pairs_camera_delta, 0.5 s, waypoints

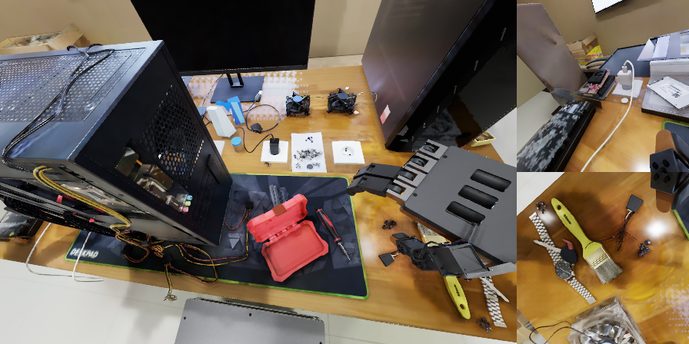R 276 94 386, 13 51 85, 13 84 -53, 105, tips -95 -61 159, -143 -170 147, -120 -193 145, -37 -90 42, -19 -109 35. L -510 -15 543, -32 -11 94, 57 -82 10, 97, tips -95 63 157, -137 165 150, -113 186 147, -37 90 43, -19 109 34. Camera 499, -12 -52 -84

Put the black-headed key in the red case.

R: position x=+176 y=+93 z=-58 rotation rx=-1.1 ry=+3.7 rz=-2.4 grip=+11 thumb thumb_x=+0 thumb_y=+2 thumb_z=+2 index index_x=-9 index_y=-9 index_z=-5 middle middle_x=-9 middle_y=-10 middle_z=-6 ring ring_x=+0 ring_y=+0 ring_z=+0 little little_x=+0 little_y=+0 little_z=+0 | L: grip=-1 thumb thumb_x=+0 thumb_y=+1 thumb_z=-1 index index_x=+0 index_y=+0 index_z=+0 middle middle_x=+0 middle_y=+0 middle_z=+0 ring ring_x=+0 ring_y=+0 ring_z=+0 little little_x=+0 little_y=+0 little_z=+0
